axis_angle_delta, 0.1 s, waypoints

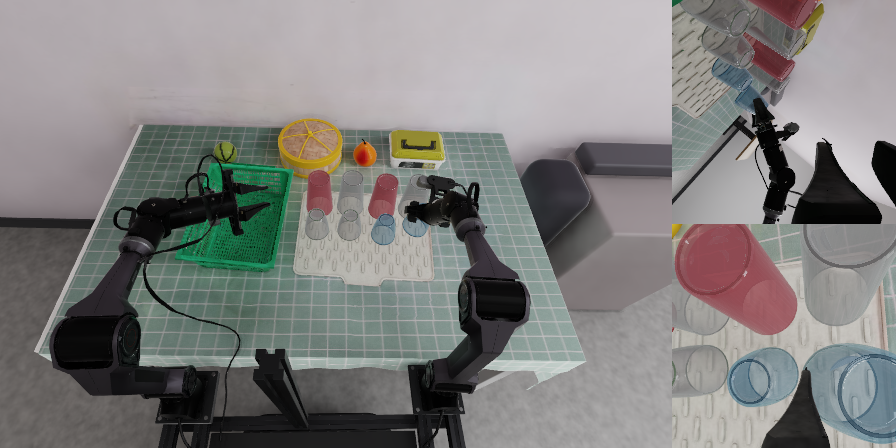R 418 -300 121, 51 12 -85, -7 -98 -18, 64. L 361 114 284, 48 -83 -29, 63 9 77, 33. Camera -147 -25 926, 56 -4 -83, -3 -100 3

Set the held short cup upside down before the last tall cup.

right position: 0.2 -0.2 -1.4; rotation: -0.87 -0.39 0.29 7.0; gripper: 4.3
left position: 0.0 0.0 -0.1; rotation: -0.26 0.34 -0.90 0.6; gripper: 3.4
